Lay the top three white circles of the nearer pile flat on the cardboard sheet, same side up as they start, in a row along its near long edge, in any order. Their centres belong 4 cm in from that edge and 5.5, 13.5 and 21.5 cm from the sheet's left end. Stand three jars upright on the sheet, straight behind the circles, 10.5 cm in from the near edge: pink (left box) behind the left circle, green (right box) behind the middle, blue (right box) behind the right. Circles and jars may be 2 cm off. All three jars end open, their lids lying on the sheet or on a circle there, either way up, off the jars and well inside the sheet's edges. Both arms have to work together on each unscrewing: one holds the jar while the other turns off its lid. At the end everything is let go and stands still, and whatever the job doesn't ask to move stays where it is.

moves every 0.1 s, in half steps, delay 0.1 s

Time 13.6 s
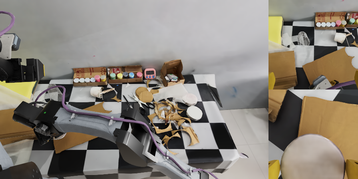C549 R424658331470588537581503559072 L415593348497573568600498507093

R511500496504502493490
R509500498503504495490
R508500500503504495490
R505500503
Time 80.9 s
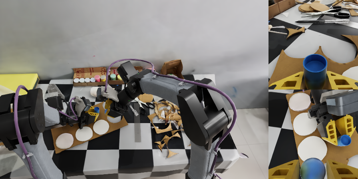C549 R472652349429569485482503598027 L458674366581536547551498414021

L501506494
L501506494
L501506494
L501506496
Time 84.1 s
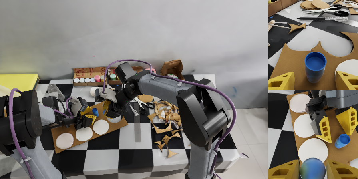C549 R470652348429569485481502598027 L453672363579539548554496416045

R467612503 L479432475505508495500
R480610508 L494420480505510495500
R488596510 L505406485505508495500
R492576510 L514398511502506500500
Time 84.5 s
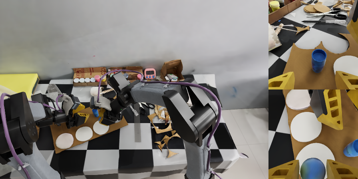C549 R465664346430569484481504598027 L447664361578540548554497416045

R496564507 L515398536499502504500
R497554505 L512416548494498507500
R499550504 L514450560487494512500
R502552500 L508472569482488517500
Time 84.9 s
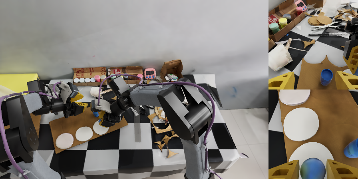C549 R464669348429568486482502598027 L448652367577541548553501415045

R505554497 L504484579482486519500
R505550497 L500496586477484520500
R505546497 L497512589473482521500
R505542497 L498514585473482521500
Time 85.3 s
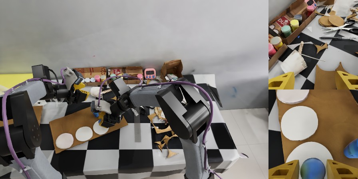C549 R463670348428568486482501598027 L448648379571551549557501418045

R505542497 L498512585475482521500
R505542495 L498510585475482523500
R505542495 L498512584477484522500
R505536495 L501520582475484521500
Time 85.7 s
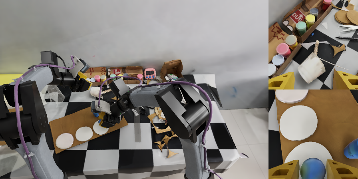C549 R463672348428568486482501598027 L448648394561562549562500422045

R502520498 L504530579475484519500
R500504502 L505534573476486517500
R499498504 L505530544481488512500
R500498500 L505532532484492509500
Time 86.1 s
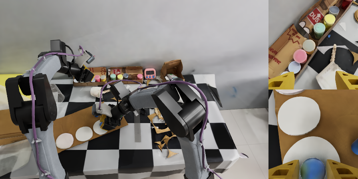C549 R464676347429569485482503598027 L448650407553571547567500426045

L507532526489494506500
L508530537492496507500
L514532532495498505500
L515530526495498503500
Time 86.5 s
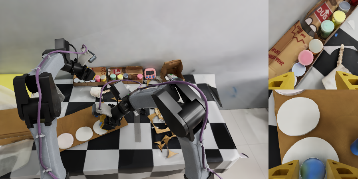C549 R464675347429569485482502598027 L447654411549575545569498428045

L514524521
L511518523
L511516525
L513516525
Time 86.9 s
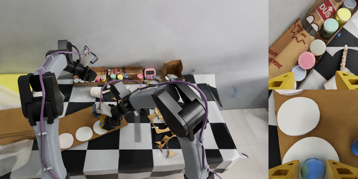C549 R464676347429569485482502598027 L448658413549576544569497428045

L513518525
L513514523
L512510519
L511504517
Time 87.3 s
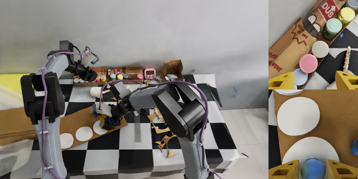C549 R464676347429569485482502598027 L449660415549576543569496428045

L509502516
L509502516
L509502516
L510504512
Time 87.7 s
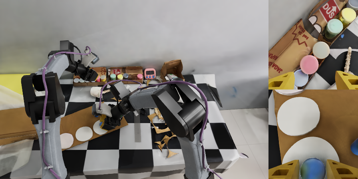C549 R464676347429569485482502598027 L449660415549576543570496428045

L507504508
L501502506
L497498505
L497496505
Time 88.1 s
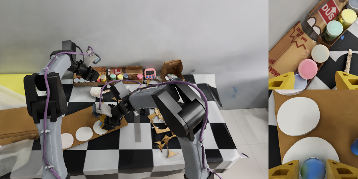C549 R464676347429569485482502598027 L450661416548576543569496428045

L497496505
L497496505
L497498503
hold
hold
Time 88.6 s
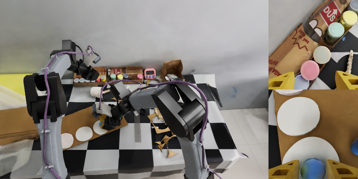C549 R464676347429569485482503598027 L450660417548576544569498428045

hold
hold
R500498500500500500514
R500498500500500502512
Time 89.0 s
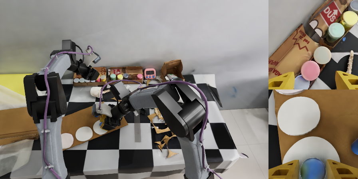C549 R464676347429569485482503598028 L450660417548576544569498428045

R500498502500500502508
hold
R500496502
R500498502
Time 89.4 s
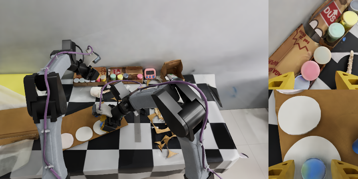C549 R464676347429569485482503598038 L450660417548576544569498428045

R500486502 L501508504
R498474502 L502512511
R498450502 L503516515
R498426502 L502510519
R504400509 L501506516
R506392518505500505500 L501504515
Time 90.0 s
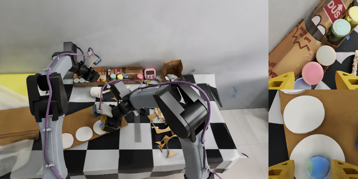C549 R465673346431570483482506598038 L450664418548576543569496428045

R507410516505500505500 L502502511
R514428513 L502500509
R517442508 L502500509
R515442507 L503498507
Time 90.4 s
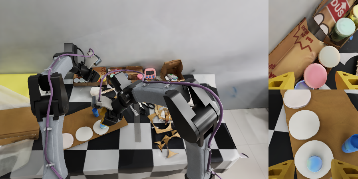C549 R467663347430570485484505599038 L450666419548576543569497428045

R508436510505496505500 L501500504
R504436511507496508500 L501500504
R502440511507496508500 L502504502
R502450509507496508500 L502504500
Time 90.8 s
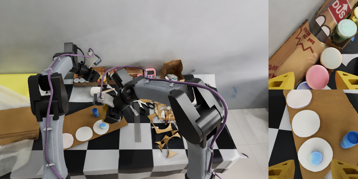C549 R469659347431571484484507599038 L450666420548576544569498428045

R500456510507496508500 L502508498
R498460510509496508500 L503514497
R496462511509496508500 L503518495
R493462513508496510500 L504522493
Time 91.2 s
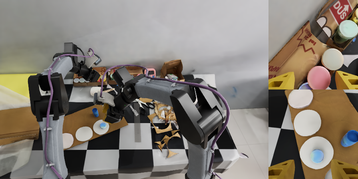C549 R469658347432571484484507598038 L450666420548575545569498428045

R493460513508496510500 L504516493
R494464511509496508500 L503510495
R497476505505498505500 L503508495
R500492500 L503506495
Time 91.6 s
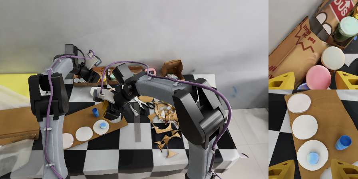C549 R469653348429569485483503598038 L450668420548576545569498428045

R500504498 L503508495
R500508500 L503506495
R500506500 L503502497
R500506500
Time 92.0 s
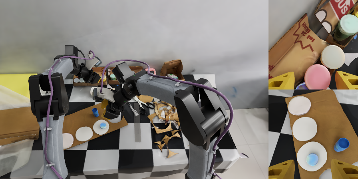C549 R469652348429568485482503598038 L450669420548576544570497428045

R500506500
R500506500 L502496500
R500506500
R500506500
R500506500
R500506500
R500506500
R500506500
R500506500 L500496500500500500470
R500506500 L500498500500500500470
